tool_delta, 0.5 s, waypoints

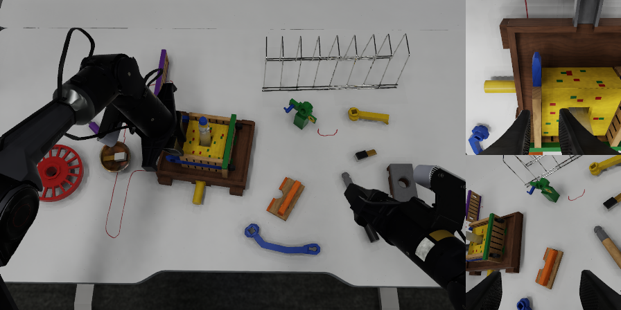R 205 643 221, -30 64 71, 83 54 -13, 61. L -108 742 361, 32 95 -4, 17 -2 98, 21. Camera 853, -1 91 42, 100 1 0

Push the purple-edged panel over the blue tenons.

R500500500500500500501 L524540487492514544501
